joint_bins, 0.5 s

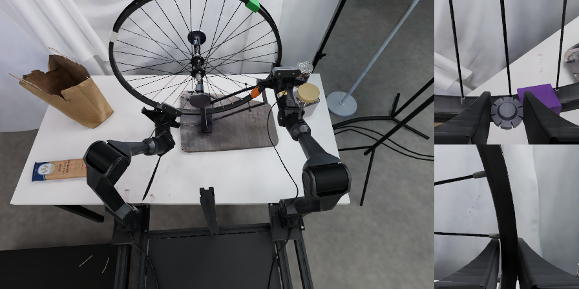R joints 7 82 -52 10 -23 -6, 456 -258 356, 100 6 -5, 5 -100 -6, 13. L joints -38 101 -42 -62 -53 77, 418 192 187, 94 19 -27, -5 -74 -67, 28. Camera -192 -48 1021, 46 1 -89, -2 -100 -2

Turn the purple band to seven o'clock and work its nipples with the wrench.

128 128 128 128 128 128 23 117 145 121 116 98 117 0
